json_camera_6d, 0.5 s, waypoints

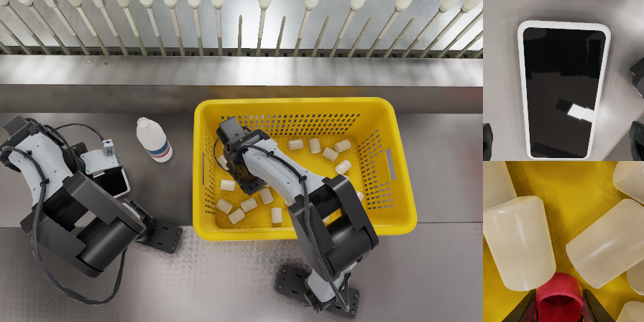R 13 57 831, -2 34 94, 60 76 -26, 31. L -380 50 763, -1 32 95, 46 84 -28, 98. Camera 830, 3 -32 -95
{"right": {"position": [0.013, 0.057, 0.831], "rotation": [0.803, -0.555, 0.218, 0.596, 0.760, -0.259], "gripper": 0.031}, "left": {"position": [-0.380, 0.050, 0.763], "rotation": [0.887, -0.433, 0.161, 0.461, 0.842, -0.279], "gripper": 0.098}}

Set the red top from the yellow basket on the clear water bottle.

{"right": {"position": [0.016, 0.039, 0.781], "rotation": [0.779, -0.590, 0.215, 0.620, 0.776, -0.117], "gripper": 0.023}, "left": {"position": [-0.353, 0.003, 0.703], "rotation": [0.749, -0.656, 0.091, 0.661, 0.732, -0.166], "gripper": 0.092}}
